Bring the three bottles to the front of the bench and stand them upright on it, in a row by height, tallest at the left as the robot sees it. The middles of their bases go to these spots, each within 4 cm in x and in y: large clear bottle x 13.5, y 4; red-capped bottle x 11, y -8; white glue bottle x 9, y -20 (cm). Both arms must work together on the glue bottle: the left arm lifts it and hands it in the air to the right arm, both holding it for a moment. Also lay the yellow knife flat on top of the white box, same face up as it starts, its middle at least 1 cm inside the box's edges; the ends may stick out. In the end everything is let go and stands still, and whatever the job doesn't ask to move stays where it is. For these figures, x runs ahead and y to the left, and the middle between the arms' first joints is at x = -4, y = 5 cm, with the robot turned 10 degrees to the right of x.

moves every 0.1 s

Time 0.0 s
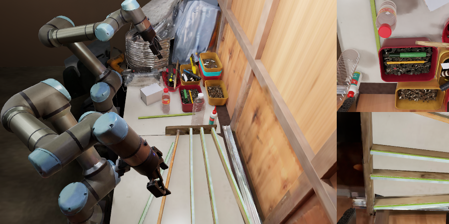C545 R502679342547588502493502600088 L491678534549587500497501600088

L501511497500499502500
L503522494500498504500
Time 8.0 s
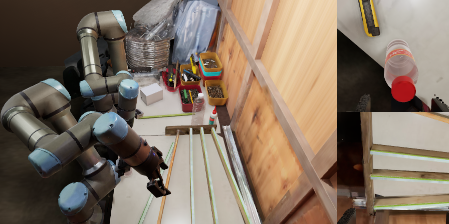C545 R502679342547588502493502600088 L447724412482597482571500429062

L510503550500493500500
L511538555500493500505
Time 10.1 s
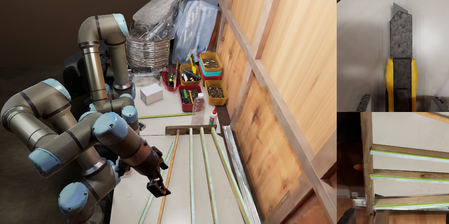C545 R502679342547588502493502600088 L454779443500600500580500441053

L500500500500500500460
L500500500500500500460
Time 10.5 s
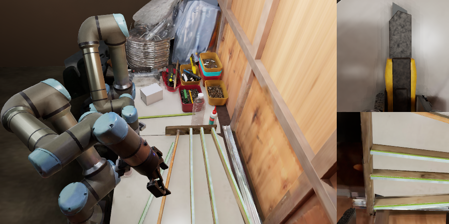C545 R502679342547588502493502600088 L454779443500600500580500441035

R503500513500498501500 L500487500500500500466
R507500525500497501500 L500474500
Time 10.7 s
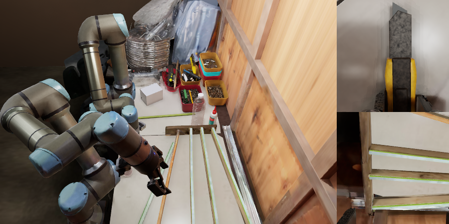C545 R502679345547588503491501600088 L454777443500600500580500441035

R512500543499494502500 L501455502
R514501551499493502500 L501447505
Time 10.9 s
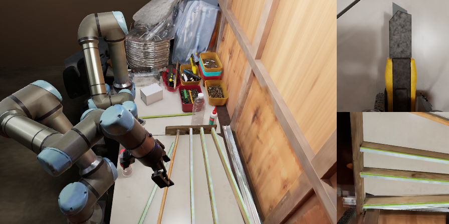C545 R504679353545589504488502599088 L454769443500600501580500441035

R517501563499491502500 L503442516500496500490
R518502567499491502500 L504443524500492500490
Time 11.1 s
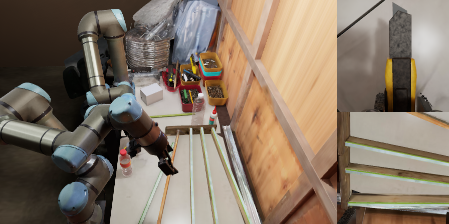C545 R508680364544590506482502598088 L454759446500600501582501443035

R519503571499491503495 L506454534499481500490
R519504571498491503495 L506465536499473500490
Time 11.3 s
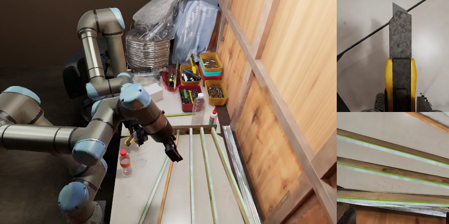C545 R510680374543590508477502597088 L455752451500600500586500448035

R519504571499491503494 L507478543500467500490
R519505571499490503500 L507483546500467500490
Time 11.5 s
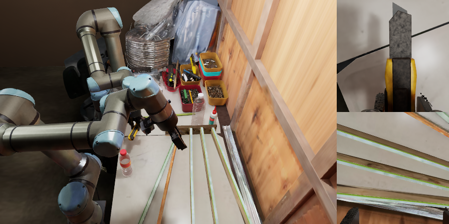C545 R514681387540591509472503596083 L456747458500600500594500467035

R518506570499490503500 L509486550500468500490
R519507570498490503500 L509489553500468500490
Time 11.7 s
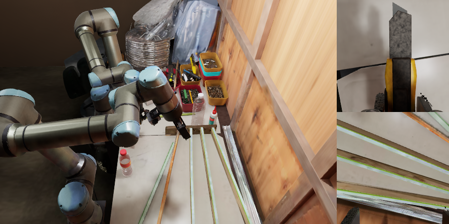C545 R518682403537592512464503593082 L459744469500600500600500492035

R519507570498490503500 L509491557500468500490
R519508571499490503500 L509492560500467500490
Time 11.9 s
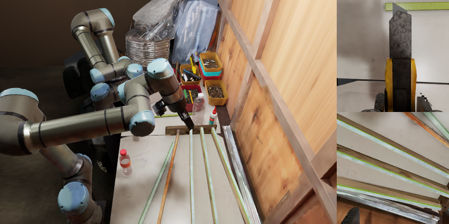C545 R521683412535593512460503591082 L460743477500600500600500508035

R518510570499490503495 L510494564500468500490
R519511570499490503495 L511495566500468500490
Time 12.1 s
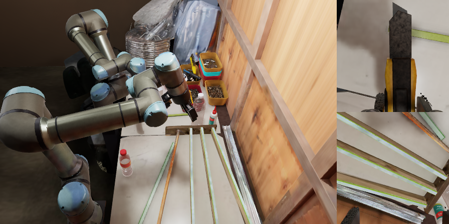C545 R524685425533593514454503589082 L462741488500600500596500528035

R519512570499490503493 L510497565500468500490
R518512570499490503500 L509498561500467500490
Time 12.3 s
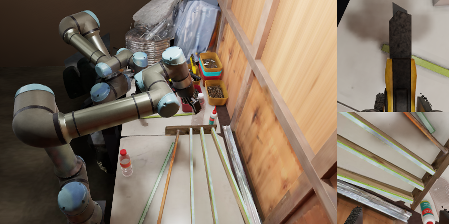C545 R529687441529594516447502585076 L465741503500600500586500551035

R518514569499490503500 L509499559500467500490
R518514569498490503500 L509499558500467500490
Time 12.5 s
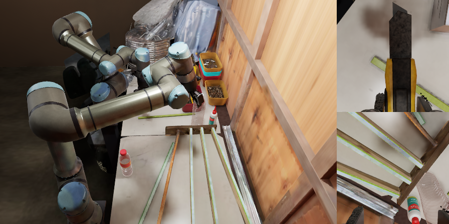C545 R532690453527595517442502581075 L466741513500600500573500568035

R518516569498490503500 L510499558500468500490
R518516570498490503500 L510500559500468500490
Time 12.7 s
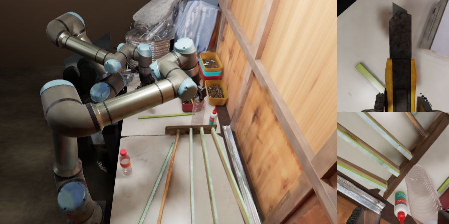C545 R535692466524596517437502577075 L468740524500600500558500581035

R517516564499491503500 L511501560500468500490
R515514559499492503500 L511502561500467500490
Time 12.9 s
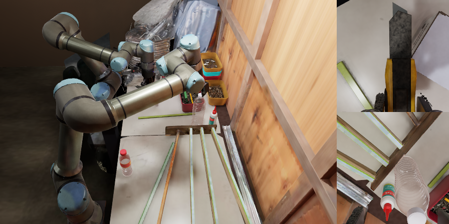C545 R538694475522596518433501574075 L470741532500600500545500589035

R512512546499494502500 L510502559500469500490
R510510538499495502500 L509502557500471499490
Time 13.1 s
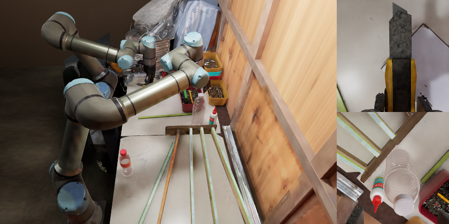C545 R541696484519596518430501571075 L472741543499600500526500597035

R505506520500497501500 L508502547500476499490
R502503509 L507502538500480500490
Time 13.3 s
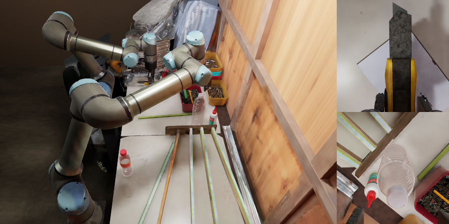C545 R542698489518597518428500570075 L473742554500600500507500600035

L504501520500489500490
L502500508500495500490
